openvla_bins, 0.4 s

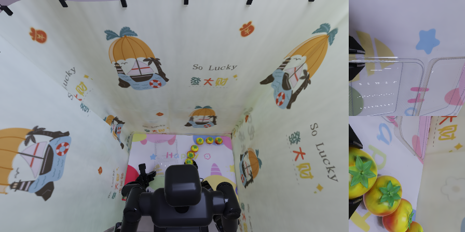R 133 424 1377, -24 -54 81, 96 -26 12, 69. L -176 499 1322, 37 -4 93, 90 -23 -37, 12. Camera 1454, -2 -44 -90

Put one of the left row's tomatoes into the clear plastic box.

128 111 94 128 128 129 125 128 128 128 128 128 128 7
